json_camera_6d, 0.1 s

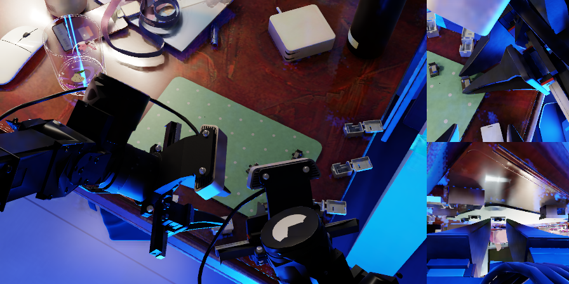R 71 84 750, -20 -39 90, -98 17 -14, 17. L 7 77 717, 82 35 45, -8 85 -52, 34. Camera 704, 3 -52 -85
{"right": {"position": [0.071, 0.084, 0.750], "rotation": [0.098, 0.905, 0.413, -0.975, 0.170, -0.142], "gripper": 0.017}, "left": {"position": [0.007, 0.077, 0.717], "rotation": [0.570, -0.393, -0.721, -0.076, 0.849, -0.523], "gripper": 0.034}}

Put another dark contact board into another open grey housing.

{"right": {"position": [0.082, 0.088, 0.726], "rotation": [-0.018, 0.906, 0.423, -0.982, 0.065, -0.179], "gripper": 0.012}, "left": {"position": [0.027, 0.085, 0.715], "rotation": [0.571, -0.393, -0.720, -0.076, 0.849, -0.523], "gripper": 0.034}}
